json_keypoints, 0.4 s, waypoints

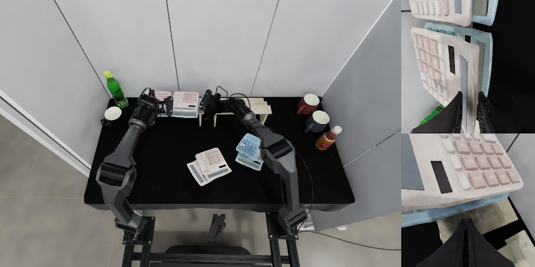R 505 17 131, 45 59 -67, 88 -42 22, 0. L 450 238 206, 52 13 -85, -86 7 -51, 14. Camera -128 41 985, 50 -1 -87, -3 -100 -1
{"right": {"points": [451.3, -54.7, 211.5, 496.5, 20.8, 129.3, 514.1, 12.3, 133.6]}, "left": {"points": [388.3, 222.6, 307.9, 435.5, 239.3, 197.5, 464.9, 236.7, 215.0]}}

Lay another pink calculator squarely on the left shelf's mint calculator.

{"right": {"points": [451.0, -55.3, 200.4, 493.1, 19.0, 115.6, 510.9, 10.7, 119.5]}, "left": {"points": [403.8, 223.0, 302.6, 457.4, 239.2, 196.0, 474.5, 237.8, 206.2]}}
